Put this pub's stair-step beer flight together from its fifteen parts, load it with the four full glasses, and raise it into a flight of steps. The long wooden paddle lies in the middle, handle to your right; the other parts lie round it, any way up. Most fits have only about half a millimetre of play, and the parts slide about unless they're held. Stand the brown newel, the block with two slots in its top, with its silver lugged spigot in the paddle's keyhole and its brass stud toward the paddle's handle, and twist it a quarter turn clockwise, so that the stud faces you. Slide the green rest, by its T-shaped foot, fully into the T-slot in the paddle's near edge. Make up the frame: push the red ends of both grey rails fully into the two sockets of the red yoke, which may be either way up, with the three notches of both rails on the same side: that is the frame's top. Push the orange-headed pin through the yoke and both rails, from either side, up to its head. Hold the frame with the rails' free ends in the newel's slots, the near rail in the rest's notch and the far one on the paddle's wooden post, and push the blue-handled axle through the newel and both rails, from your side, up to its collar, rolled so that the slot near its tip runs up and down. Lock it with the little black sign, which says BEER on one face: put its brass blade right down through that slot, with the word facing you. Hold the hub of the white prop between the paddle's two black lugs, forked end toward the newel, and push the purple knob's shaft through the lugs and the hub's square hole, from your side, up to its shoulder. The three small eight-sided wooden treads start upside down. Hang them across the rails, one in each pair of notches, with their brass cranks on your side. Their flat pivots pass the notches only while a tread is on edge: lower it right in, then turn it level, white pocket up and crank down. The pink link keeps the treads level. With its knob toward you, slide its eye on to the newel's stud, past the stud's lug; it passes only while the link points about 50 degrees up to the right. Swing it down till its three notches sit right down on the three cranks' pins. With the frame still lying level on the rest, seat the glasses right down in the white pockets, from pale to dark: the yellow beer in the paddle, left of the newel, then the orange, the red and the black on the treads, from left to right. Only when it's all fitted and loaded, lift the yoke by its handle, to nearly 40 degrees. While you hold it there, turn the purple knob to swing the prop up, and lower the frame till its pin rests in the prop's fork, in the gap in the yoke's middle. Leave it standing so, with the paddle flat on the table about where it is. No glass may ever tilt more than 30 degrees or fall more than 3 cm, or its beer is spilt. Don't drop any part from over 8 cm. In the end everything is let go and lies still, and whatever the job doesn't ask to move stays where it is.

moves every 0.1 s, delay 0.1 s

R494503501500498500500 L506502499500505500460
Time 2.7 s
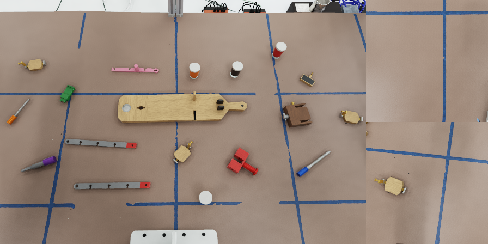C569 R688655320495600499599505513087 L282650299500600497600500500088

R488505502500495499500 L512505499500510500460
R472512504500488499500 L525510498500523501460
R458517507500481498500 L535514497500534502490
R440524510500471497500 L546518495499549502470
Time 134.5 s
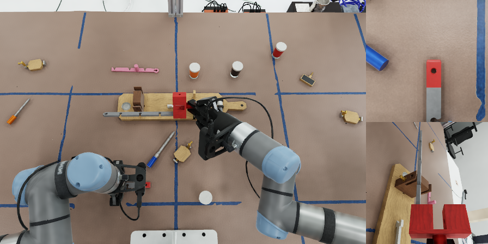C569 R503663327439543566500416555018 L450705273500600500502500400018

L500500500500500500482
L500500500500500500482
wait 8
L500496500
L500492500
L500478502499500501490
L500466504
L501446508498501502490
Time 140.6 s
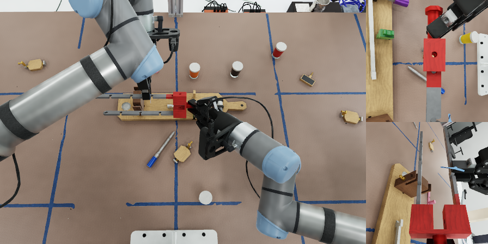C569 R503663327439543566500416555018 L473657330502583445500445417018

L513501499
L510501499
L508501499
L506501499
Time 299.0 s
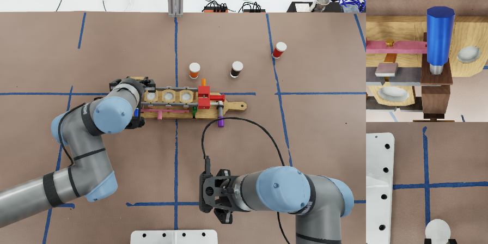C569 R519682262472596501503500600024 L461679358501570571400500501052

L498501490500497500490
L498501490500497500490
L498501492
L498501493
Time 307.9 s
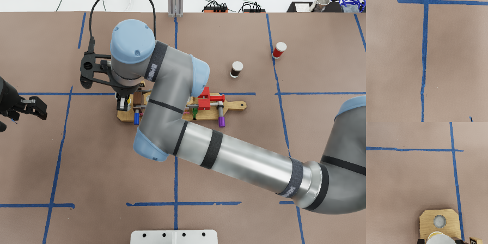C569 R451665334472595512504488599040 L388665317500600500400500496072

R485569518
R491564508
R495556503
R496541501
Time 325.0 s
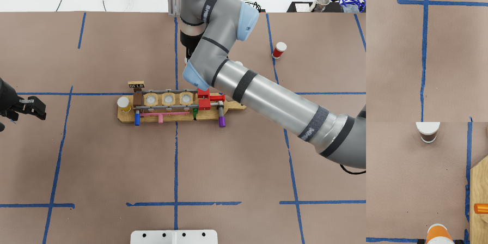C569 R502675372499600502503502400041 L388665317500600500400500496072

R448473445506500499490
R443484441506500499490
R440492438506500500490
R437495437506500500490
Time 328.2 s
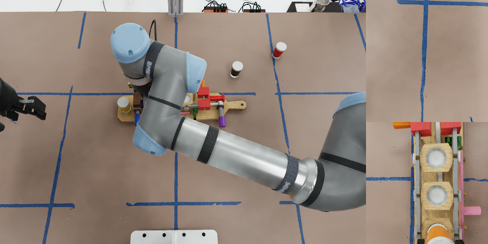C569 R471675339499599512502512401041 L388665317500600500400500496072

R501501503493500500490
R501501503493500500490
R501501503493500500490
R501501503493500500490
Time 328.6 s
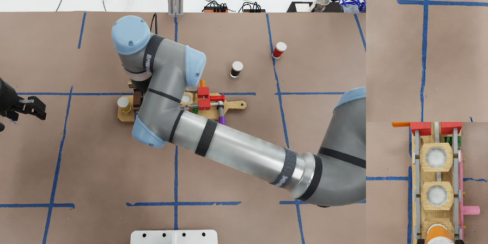C569 R471676340499600506502506400041 L388665317500600500400500496072

R501501503494500500490
R501501503495500500490
R501500502497500500490
R501500502
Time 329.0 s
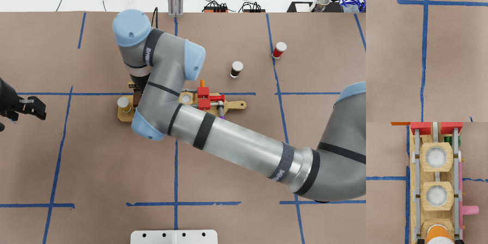C569 R471676340499600501502501400041 L388665317500600500400500496072

hold
hold
hold
hold
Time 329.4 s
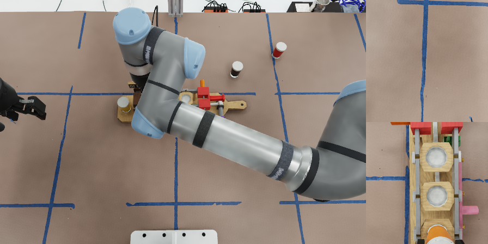C569 R471676341499600500502500400041 L388665317500600500400500496072

hold
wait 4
R500500499500500499517
R500500500500500499517
R500500499500500500517
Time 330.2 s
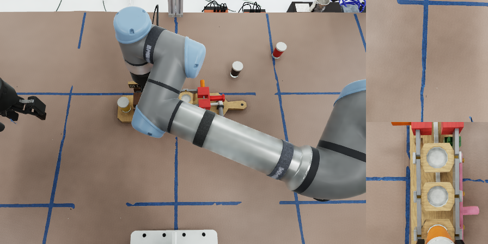C569 R471676341499600500502500400041 L388665317500600500400500496072

R500500499500500500517
R500501499500500500513
hold
hold
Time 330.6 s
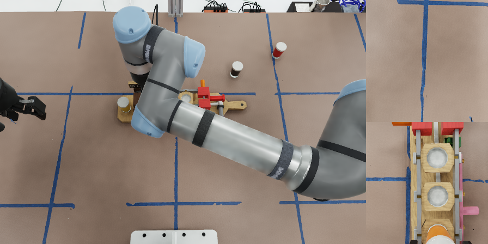C569 R471676341500600500502500400058 L388665317500600500400500496072

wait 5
R501500500
R500498500
R500492500
R500486500
R500480501
R501475501
R504477504
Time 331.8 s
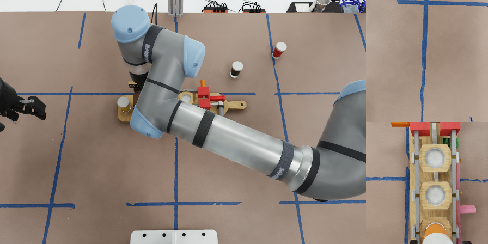C569 R471674340500600500502500400058 L388665317500600500400500496072

R507480505
R520487512
R533494518
R554501527500499499500
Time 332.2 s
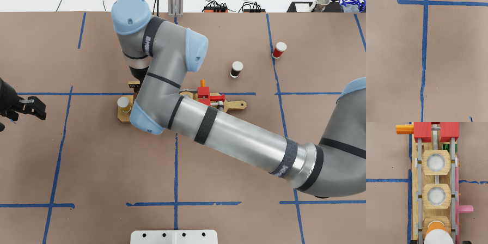C569 R473669341500600500502500400058 L388665317500600500400500496072

R569505534
R581507540
R589508544499499498500
R593508546
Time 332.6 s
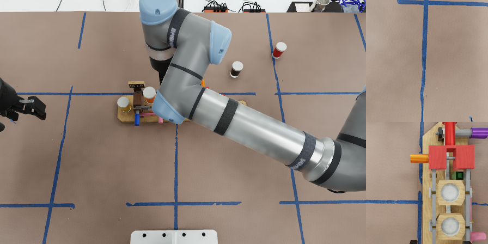C569 R488670349500600500503500400058 L388665317500600500400500496072

R595508547
R595509547
R596509547
R596509547
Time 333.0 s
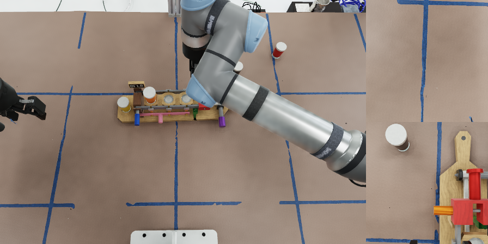C569 R510673360502600499504499400058 L388665317500600500400500496072

R596509548
R596509548
R597509548
R598510547
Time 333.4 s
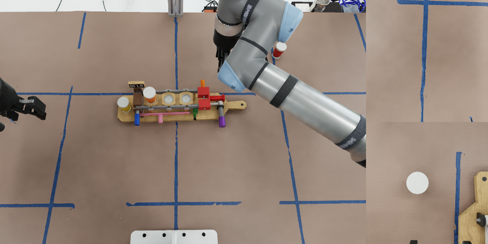C569 R532675371502600499504499400058 L388665317500600500400500496072

R598509547
R598510547
R598510547500500501500
R597510547
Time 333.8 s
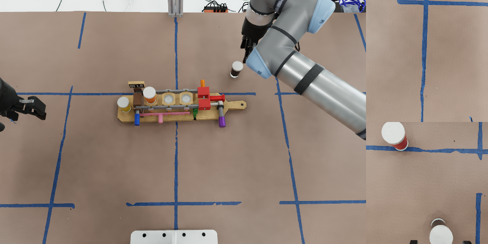C569 R558678384502600499504499400058 L388665317500600500400500496072

R597509547
R591508544500500502500
R585508541
R569506533
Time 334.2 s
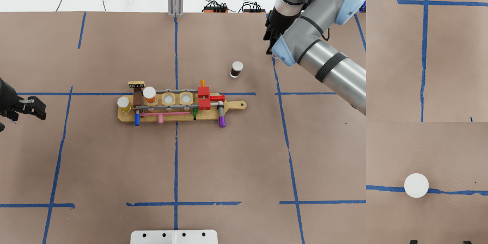C569 R578680394501600499504499400058 L388665317500600500400500496072

R555505526
R536502517
R521500511
R510498507
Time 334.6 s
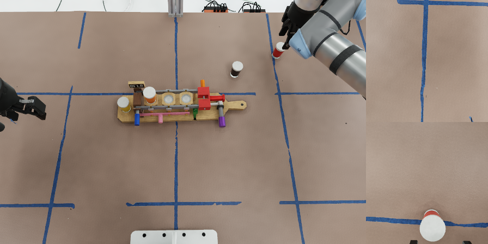C569 R592682400500600499504499400058 L388665317500600500400500496072

R504498505
R501497504
R500497503
R499498502
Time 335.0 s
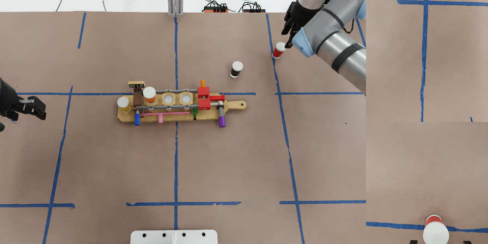C569 R594682401500600499504499400058 L388665317500600500400500496072

hold
hold
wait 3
R500508499500500500508
R500515499500500500508
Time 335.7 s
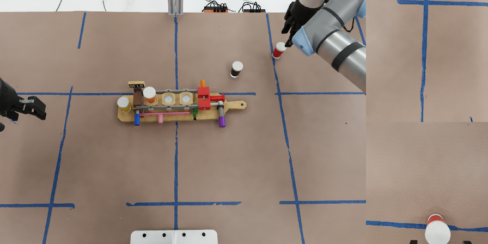C569 R594682402500600499504500400058 L388665317500600500400500496072

R500526499500500500508
R499536499500500500508
R499537499
R499537499
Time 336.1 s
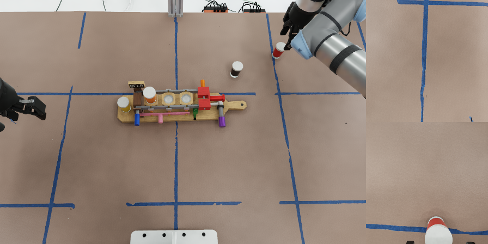C569 R594687402499600500504500400066 L388665317500600500400500496072

R499530499
R499523499
R500515499
R500509499
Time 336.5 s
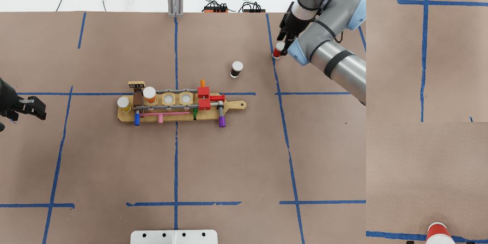C569 R594694402499600500504500400066 L388665317500600500400500496072

R500505499
R499503499
R499502499
R499502499
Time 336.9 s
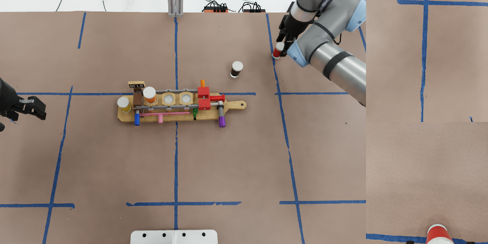C569 R594695402499600500504500400066 L388665317500600500400500496072

hold
hold
hold
hold
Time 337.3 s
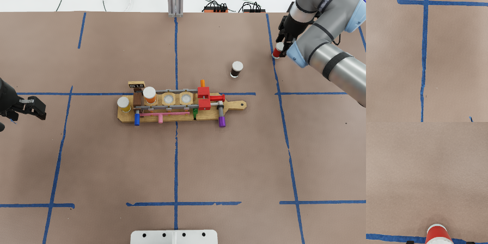C569 R594696402499600500504500400066 L388665317500600500400500496072

hold
R500499500500500500460
R500499500500500500460
R500499500500500500460
hold
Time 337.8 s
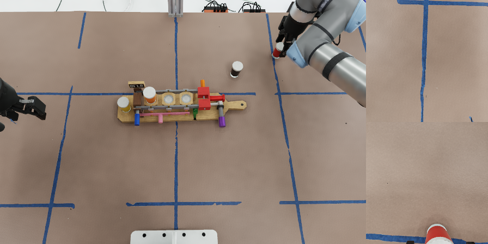C569 R594696402499600500504500400058 L388665317500600500400500496072

R501500500500500500460
R501500500500500500460
R501500500500500500460
R501500500500500500460
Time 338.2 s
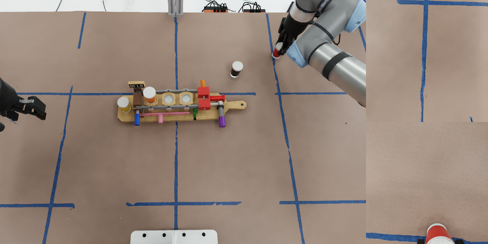C569 R593696402499600500504500400040 L388665317500600500400500496072

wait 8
R500496500
R500492500
R495479498
R491468495
R480455489501500500490
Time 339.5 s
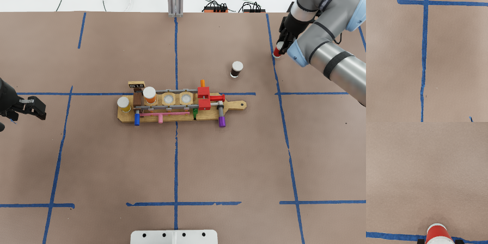C569 R593694401499600500504500400040 L388665317500600500400500496072

R471445484
R457442476502500500490
R447442470
R436450463503499500490
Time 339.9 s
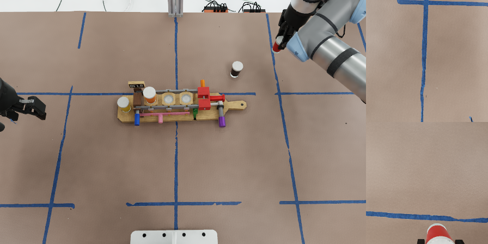C569 R587682398499600501504501400040 L388665317500600500400500496072

R427459458503499500490
R421470454503499500490
R418478452503499500490
R416487451503499500490
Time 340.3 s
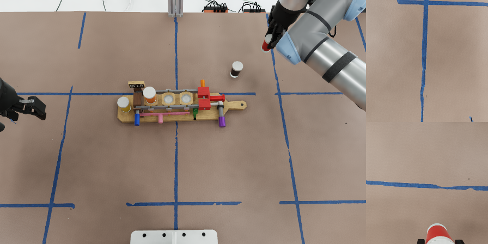C569 R568670388499600503505503400040 L388665317500600500400500496072

R414492450503499500490
R413496450503499500490
R410497450503499500490
R410498450503500500490
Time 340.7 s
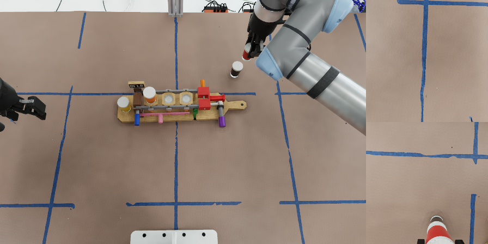C569 R552669377499600505505505400040 L388665317500600500400500496072

R409499450503500500490
R409499450503500500490
R409499450503500500490
R410500449503500500490
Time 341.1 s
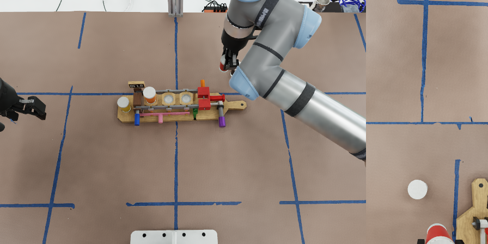C569 R531668366500600508505508400040 L388665317500600500400500496072

R410500449504500500490
R410500449504500500490
R410500450504500501490
R417502453503501501490
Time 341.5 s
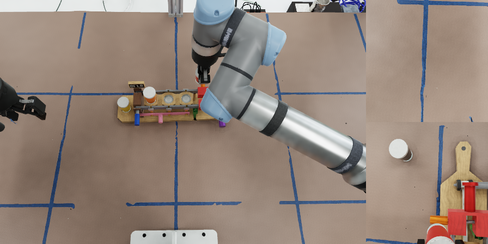C569 R510669354500599511505511401040 L388665317500600500400500496072

R424505457
R440509466502501500490
R453512474
R469512482
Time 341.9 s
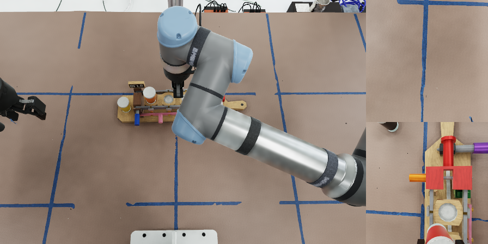C569 R492670344499599513504513401040 L388665317500600500400500496072

R480512489
R488508493
R493505496
R495503497
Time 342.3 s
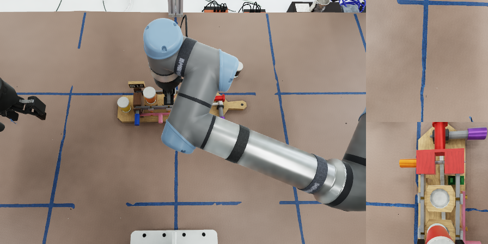C569 R487673341500599514503514401040 L388665317500600500400500496072

R496501498
R496500498
R496500498
R497500499
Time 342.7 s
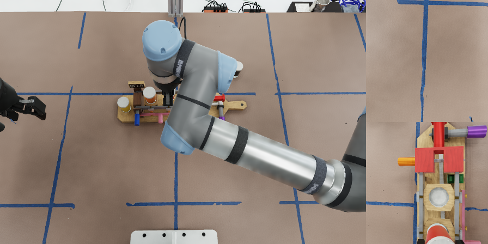C569 R487673341500599514504514401040 L388665317500600500400500496072

hold
hold
hold
hold
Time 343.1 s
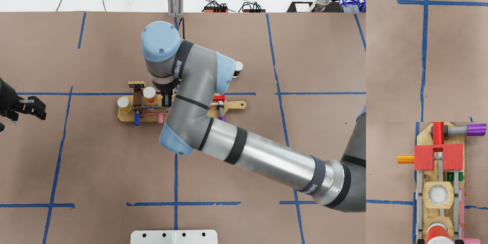C569 R486673340500599514504514401040 L388665317500600500400500496072

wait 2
R501502500
R501502500499500500490
R501503500
R501504500
R501503501
R501503501
R500503501
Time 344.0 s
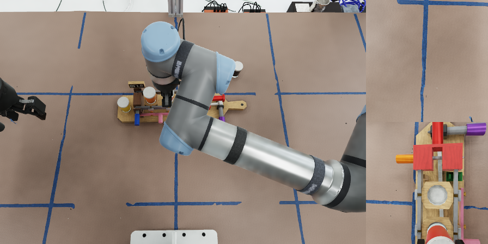C569 R486674340500599513504513401040 L388665317500600500400500496072

R500503501
R500503501
R500503501498500500490
R500503501497500500490
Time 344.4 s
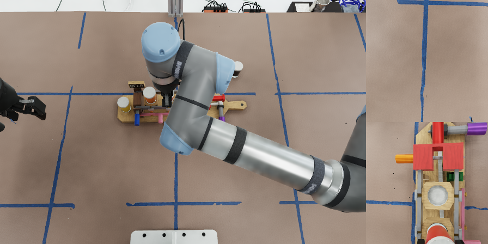C569 R486675340500599513504513401040 L388665317500600500400500496072

R500503502495500500490
R501502503494500500490
R501501503494500500490
R501501503493500500490
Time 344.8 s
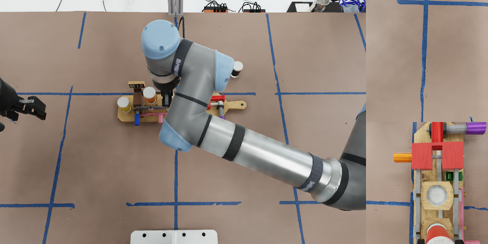C569 R486676340500600509504509400040 L388665317500600500400500496072

R501501503492500500490
R501501503493500500490
R501501503493500500490
R501501503494500500490
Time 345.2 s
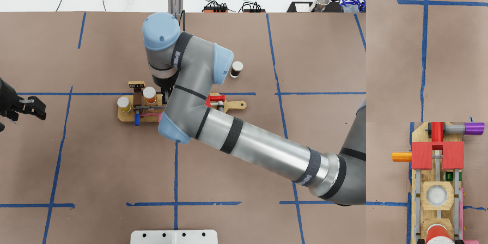C569 R486676341500600504504504400040 L388665317500600500400500496072

R500501503496500500490
R500500502
hold
hold
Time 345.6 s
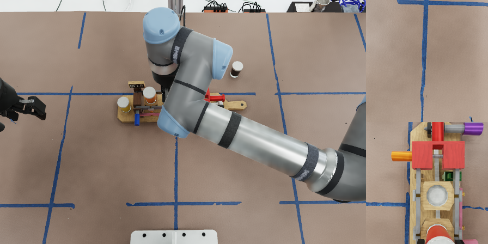C569 R486677341500600500504500400040 L388665317500600500400500496072

hold
hold
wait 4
R500500500500500500517
R500500500500500500517
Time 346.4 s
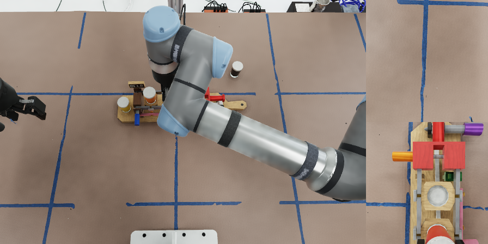C569 R486676341500600499504499400040 L388665317500600500400500496072

R500500500500500500517
R500500500500500500517
R500500500500500500513
hold
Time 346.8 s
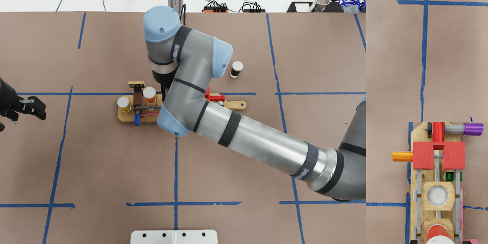C569 R486676342500600499504499400057 L388665317500600500400500496072

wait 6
R500499500
R500498500
R500491500
R500485500
R500479500
R500475500
